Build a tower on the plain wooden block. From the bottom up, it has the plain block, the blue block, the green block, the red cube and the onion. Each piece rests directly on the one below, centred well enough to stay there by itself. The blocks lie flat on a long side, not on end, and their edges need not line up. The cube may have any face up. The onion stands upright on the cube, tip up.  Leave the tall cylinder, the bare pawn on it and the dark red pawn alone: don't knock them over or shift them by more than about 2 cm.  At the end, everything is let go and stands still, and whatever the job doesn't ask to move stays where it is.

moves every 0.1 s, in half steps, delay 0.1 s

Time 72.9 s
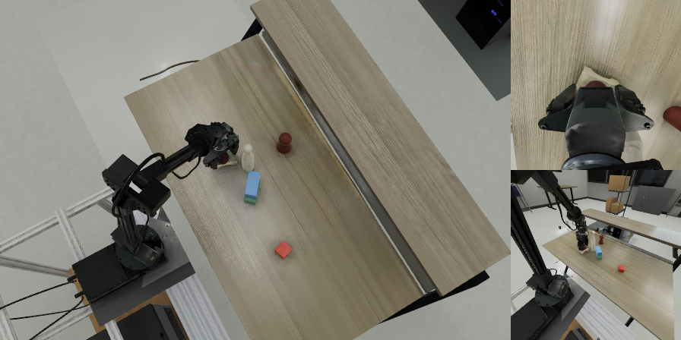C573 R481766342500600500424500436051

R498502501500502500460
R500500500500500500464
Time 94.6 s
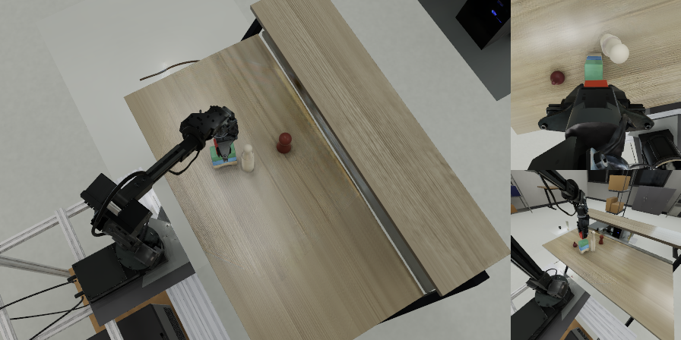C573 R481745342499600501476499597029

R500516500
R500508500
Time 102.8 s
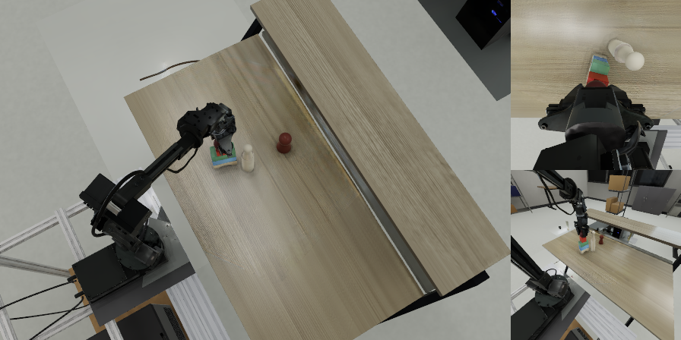C573 R481743343501600501450500587032

R500504500500500500519
R500502500500500500516
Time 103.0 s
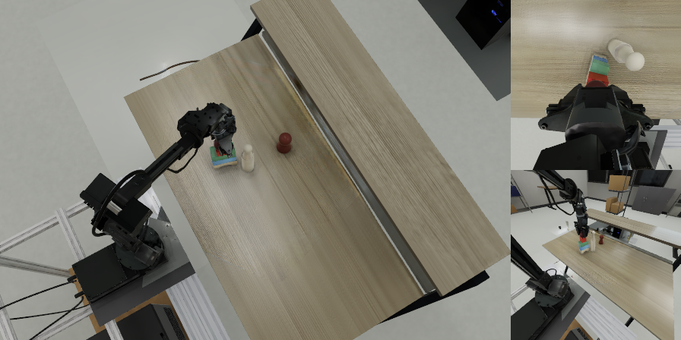C573 R481743343501600501450500587040

hold
hold
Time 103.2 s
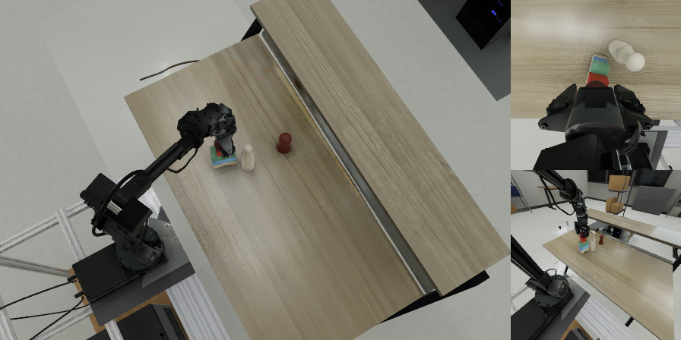C573 R481743343502600501450500587049

hold
R503476501502500499500
R503452501504500498500
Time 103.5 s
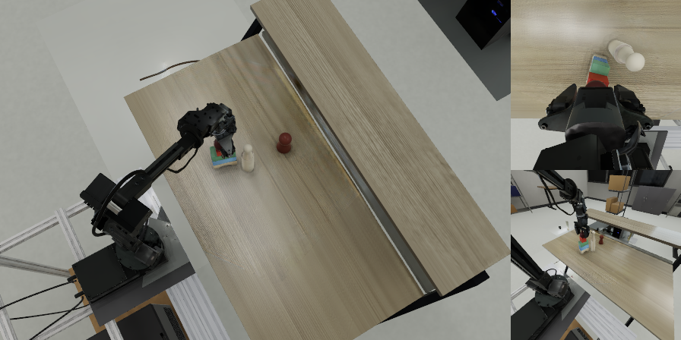C573 R481743343502600501450500587049

R500422504
R496400506505498496500
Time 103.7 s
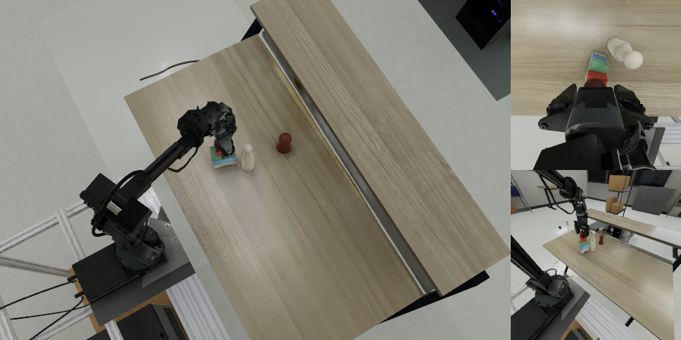C573 R481740342500600499450501587049

R466408511505498496500
R438424513505502498500
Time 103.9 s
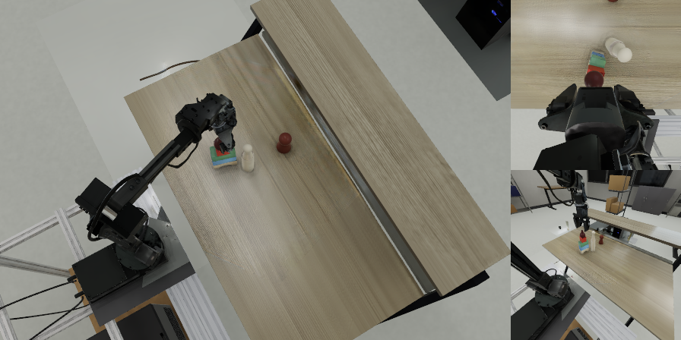C573 R481733342500600499450501587049

R431458511
R438482508502496499500
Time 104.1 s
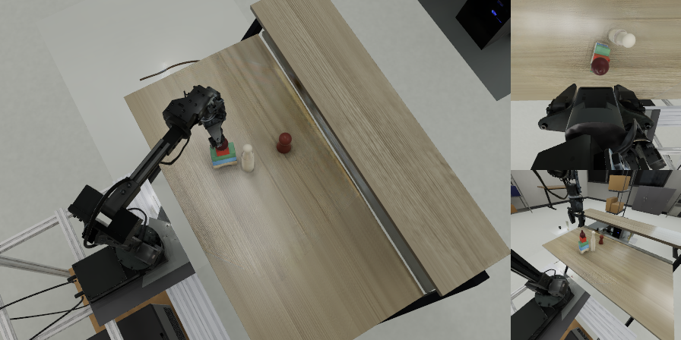C573 R475726343501600500451501587049

R462492504
R481494502
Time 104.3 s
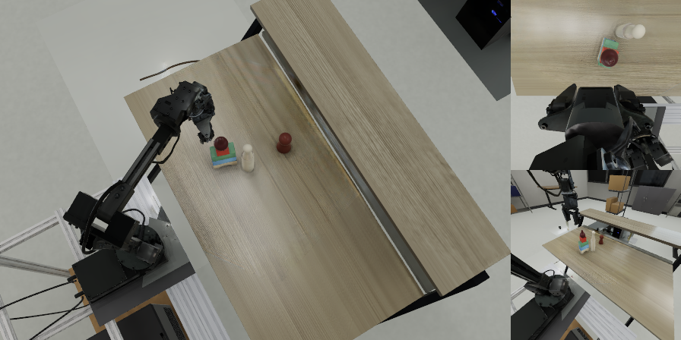C573 R471724344502600501451500587049

R493494499
R497494497
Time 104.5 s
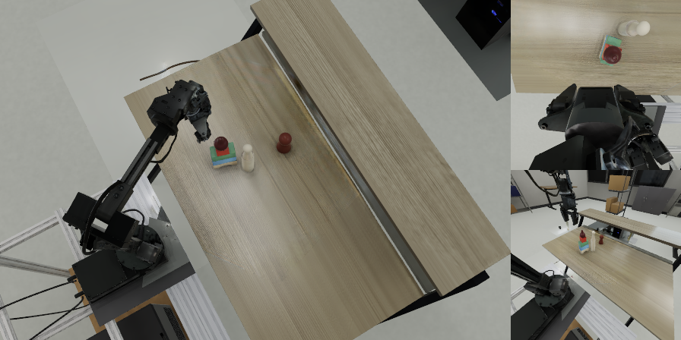C573 R469724345501600501449500586049

R497494497
R497494497
R497496497
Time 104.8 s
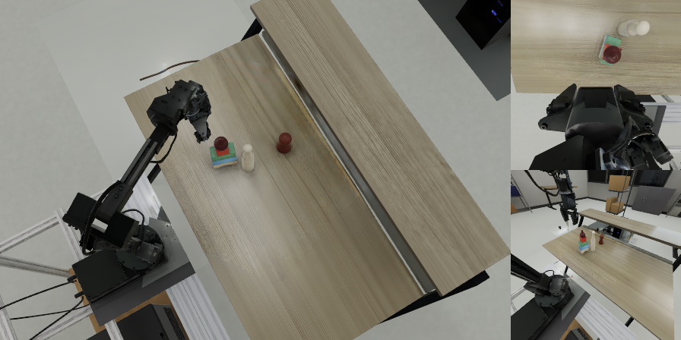C573 R469724345501600501450500586049

R497498499
hold
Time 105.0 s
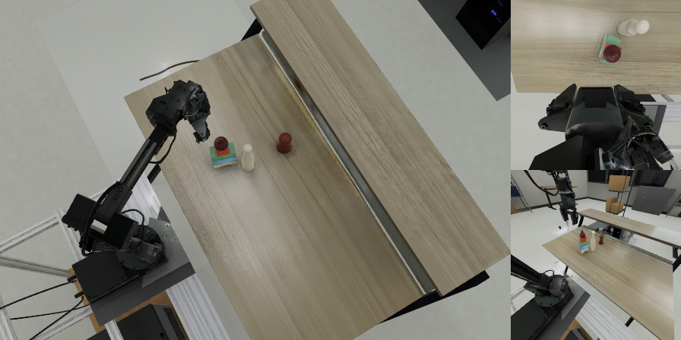C573 R469724344501600501450500587049

hold
hold
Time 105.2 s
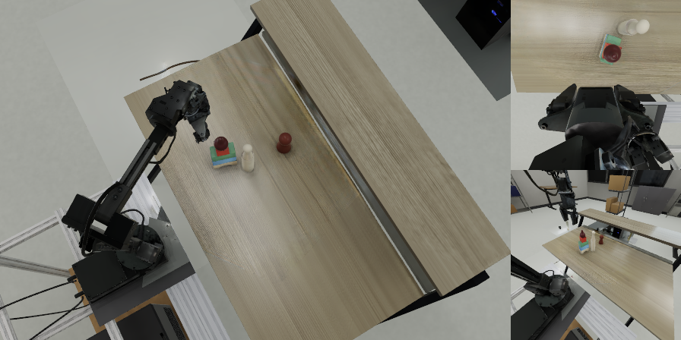C573 R469724344501600501450500587049

hold
hold
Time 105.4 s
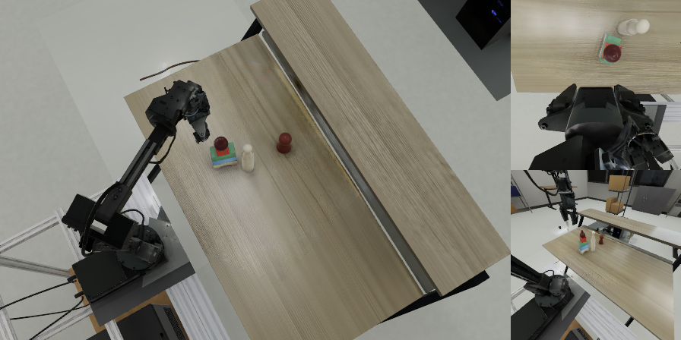C573 R469724344501600501450500587049

hold
hold
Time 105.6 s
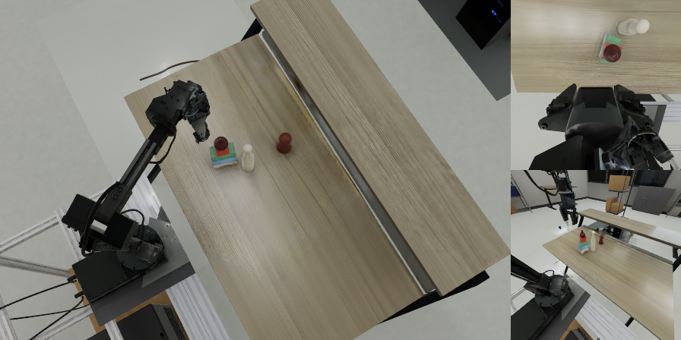C573 R469724344501600501450500587049

hold
hold
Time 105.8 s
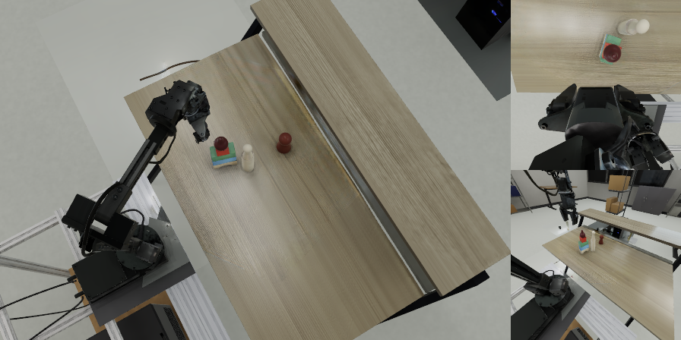C573 R469724344501600501450500587049

hold
hold
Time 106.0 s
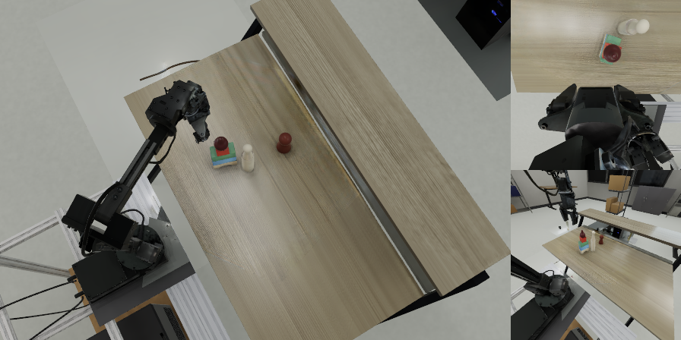C573 R469724344501600501450500587049

hold
hold
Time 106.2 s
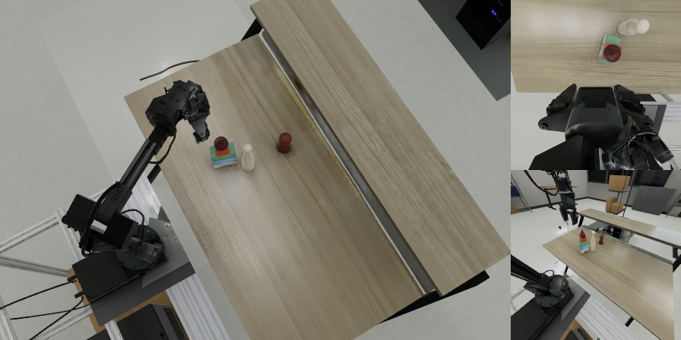C573 R469724344501600501450500587049

done
